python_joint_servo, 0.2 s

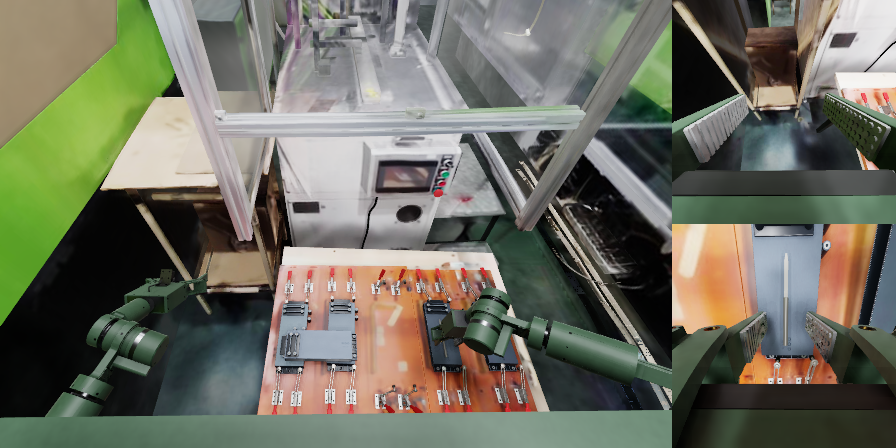R joints 127 -71 14 71 36 -66 -120, 465 -320 66, 14 -1 -99, -5 -100 0, 48. L joints -77 -90 106 -102 20 44 -21, 604 413 202, 74 0 -67, -2 -100 -1, 85. Torso joints 295. Base. Camera 113 4 984, 66 -1 -75, -1 -100 0
right.servo_j([2.215, -1.241, 0.249, 1.248, 0.627, -1.153, -2.093])
right.gripper.move(0.048)
left.servo_j([-1.352, -1.573, 1.847, -1.787, 0.344, 0.775, -0.364])
left.gripper.move(0.085)
torso.move(0.295)
base.move(0.000, 0.000, 0.000)

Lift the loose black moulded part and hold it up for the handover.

right.servo_j([2.220, -1.230, 0.257, 1.281, 0.629, -1.180, -2.091])
right.gripper.move(0.085)
